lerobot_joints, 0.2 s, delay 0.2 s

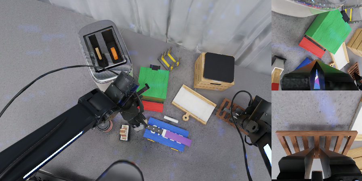R joints -15 120 73 -18 1 3, 442 -375 58, 37 -13 -92, 31 95 -1, 9. L joints -27 103 72 -32 7 106, 374 39 161, 31 -32 -90, 64 -63 44, 0. Camera 245 5 797, 25 7 -97, 27 -96 0
{"right_j1.pos": -15.3, "right_j2.pos": 120.4, "right_j3.pos": 73.2, "right_j4.pos": -17.9, "right_j5.pos": 1.1, "right_j6.pos": 2.9, "right_grip.pos": 11, "left_j1.pos": -27.1, "left_j2.pos": 103.1, "left_j3.pos": 71.7, "left_j4.pos": -31.8, "left_j5.pos": 7.3, "left_j6.pos": 106.0, "left_grip.pos": 0}

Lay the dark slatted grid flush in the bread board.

{"right_j1.pos": -5.5, "right_j2.pos": 115.2, "right_j3.pos": 67.8, "right_j4.pos": -16.9, "right_j5.pos": 6.4, "right_j6.pos": 11.4, "right_grip.pos": 0, "left_j1.pos": -27.1, "left_j2.pos": 103.1, "left_j3.pos": 71.7, "left_j4.pos": -31.8, "left_j5.pos": 7.3, "left_j6.pos": 106.0, "left_grip.pos": 0}
